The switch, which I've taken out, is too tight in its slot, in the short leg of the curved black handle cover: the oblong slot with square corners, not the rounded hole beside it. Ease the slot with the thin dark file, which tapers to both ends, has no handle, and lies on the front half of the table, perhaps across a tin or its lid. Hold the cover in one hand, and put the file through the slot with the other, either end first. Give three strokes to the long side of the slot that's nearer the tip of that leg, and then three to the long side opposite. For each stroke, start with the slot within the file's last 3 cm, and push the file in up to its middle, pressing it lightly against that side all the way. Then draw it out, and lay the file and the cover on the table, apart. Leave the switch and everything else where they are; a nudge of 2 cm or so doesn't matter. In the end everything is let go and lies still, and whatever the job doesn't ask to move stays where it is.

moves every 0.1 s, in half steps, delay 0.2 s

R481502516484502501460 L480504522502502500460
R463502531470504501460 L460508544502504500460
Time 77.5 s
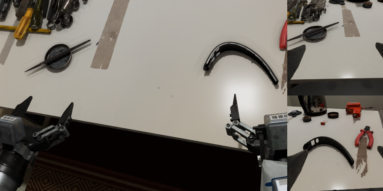C562 R510656321495528596600498506102e522632159 L406662331525531592597498475101e364632175

R465480531484502501460 L463506537502502502460
R461482535486506503460e496548573 L465506537502502502475e465508535
R453506540474514504471e600534636 L462508543504504502487e462508543
R453490538486506503483 L463506537504502504495
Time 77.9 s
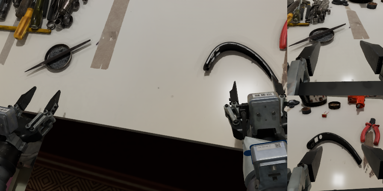C562 R506658325498543590600498503056e522638169 L401663337527530591596497473057e360634180

R455504536486510499495e602510640 L465508535
R447520543484520501500e541528655 L463508541502502500500
R449514538488514501500 L463506537
R451514536494516503500 L463508537502502502500
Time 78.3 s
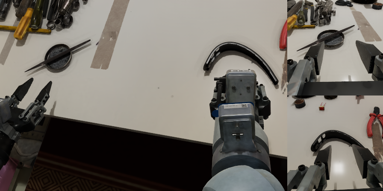C562 R499659332507555584600501491033e534644190 L395665344529529591596498471049e355636186

R465520531498522502500 L467508537502504500500
R458524528498520504500e453522564 L463508537
R477518518498512502500e499504556 L476506522502500502500
R483510517500510500500 L481506518
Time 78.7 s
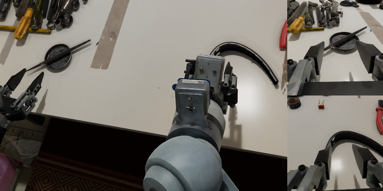C562 R491663338517558580597503477033e526651207 L388666351531528591595499469049e352637193

R487512513500512500500 L483508517502502500500
R481514512500510502500e491502535 L484508519
R487512509500508500500e505498536 L483506515
R491508511502506498500 L487504513
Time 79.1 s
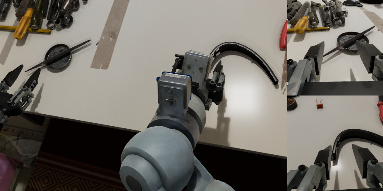C562 R488665341524558578595504468033e523652215 L385668355531527591595499468049e351638196

R489508509500506500500 L489504513
R489510507500508500500 L489504513502502502500
R489508509502508500500 L489504513
R492508505e499500516 L491502509
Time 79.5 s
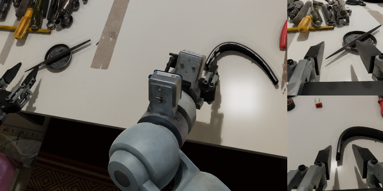C562 R486667343528558577593504463033e522652220 L383669357532526591595499467049e350639198

R498504502e509496513 L496500504
hold
hold
hold
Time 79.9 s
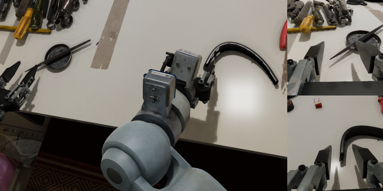C562 R485668344530557576592504461033e520652222 L382670358532526591594500467049e350639200

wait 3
R503520508 L500518502
R505538516 L502538504
R509542515 L504540502
R507536513 L506528499
R505524508 L513512489500502498500
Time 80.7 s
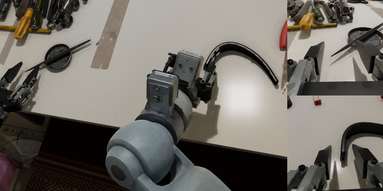C562 R486672345530557576592504461033e521652222 L382673359532526591594500467049e350639200

R502514504 L522506478500506498500
R500504502500500502485 L527504464498510500493
R500502502500500502485 L524502458498512500493
R500500502500500500489 L516502471500510500495
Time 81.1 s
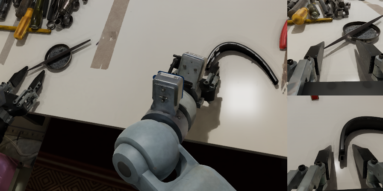C562 R486676347530557576592504461031e522652222 L384676356535526590593500464048e350639200

R500500500500500500479 L512502477500508500488
R500500500500500500481 L512502479500508500489
R500500500500500500489 L512502479500508500492
R498500500500500500493 L511500483500506500500
